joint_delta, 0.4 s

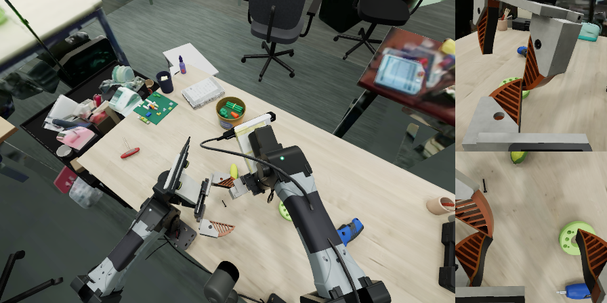R joints 51 105 106 -78 0 -11, 246 55 186, 12 17 -98, 88 -47 3, 108. L joints 1 0 1 -8 67 4, 148 78 174, 40 -92 -5, -92 -40 3, 108. Camera 3 -5 807, 40 29 -87, 57 -82 0

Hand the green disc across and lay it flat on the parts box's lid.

R407392311618500530500 L500500500500505500500
